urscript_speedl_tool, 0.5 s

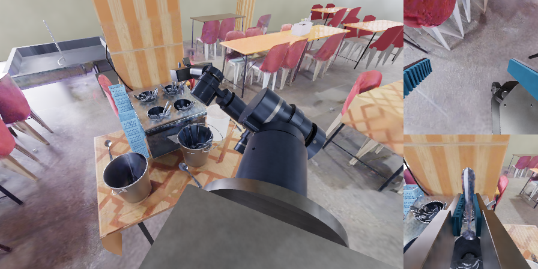R -100 329 807, -47 29 83, 87 0 49, 12. L -412 730 -352, -48 85 22, 41 0 91, 92. Base. Head -67 42. Camera 765, 0 67 74, 100 1 0

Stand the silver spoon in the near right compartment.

speedl(in_tool([-0.052, -0.001, 0.027, 0.00, -0.06, 0.01]), a=5) # right
rq_move(242) # right
speedl(in_tool([0.000, 0.000, 0.000, 0.00, 0.00, 0.00]), a=5) # left
rq_move(1) # left
set_base([0.000, 0.000, 0.000])
set_head([0.00, 0.00])
